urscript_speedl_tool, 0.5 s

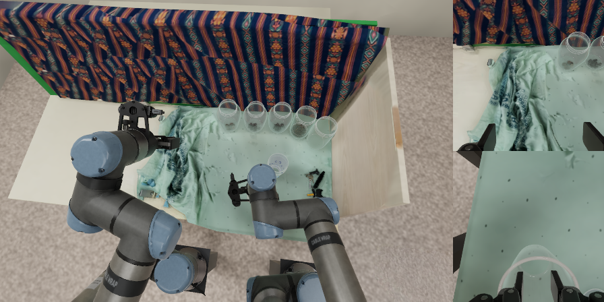R 55 965 169, 0 100 0, -14 0 99, 32. L -237 664 291, 5 88 47, 99 0 -11, 87. Camera 1097, -6 93 35, 100 6 0

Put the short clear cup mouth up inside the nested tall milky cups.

speedl(in_tool([-0.089, 0.093, -0.139, 0.00, 0.00, 0.00]), a=5) # right
rq_move(162) # right
speedl(in_tool([0.000, 0.000, 0.000, 0.00, 0.00, 0.00]), a=5) # left
rq_move(0) # left
